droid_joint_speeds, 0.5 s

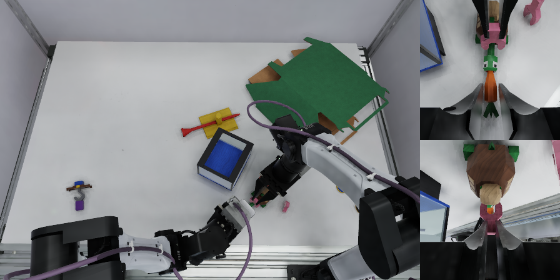R joints 21 97 60 -60 -19 68, 198 -139 70, -23 27 -94, -76 -65 0, 11. L joints -78 106 34 43 -28 -12, 152 -81 30, 60 -67 -43, -75 -66 -1, 16. Camera 1 -7 860, 42 0 -91, 1 -100 0

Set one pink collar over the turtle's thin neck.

[0.00, -0.01, -0.05, 0.07, 0.00, 0.04, 1.00, 0.00, 0.00, 0.00, 0.00, 0.00, 0.00, 1.00]
